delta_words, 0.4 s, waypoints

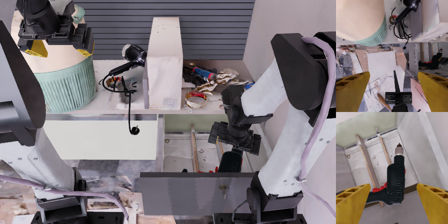R 208 554 535, 14 89 43, 94 2 -34, 94. L -248 237 535, 2 88 47, 100 -1 -2, 94. Camera 544, 0 62 79, 100 0 0

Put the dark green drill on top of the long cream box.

R right 1 down 106 near 8 tipaway 1 cw 2 tipright 2
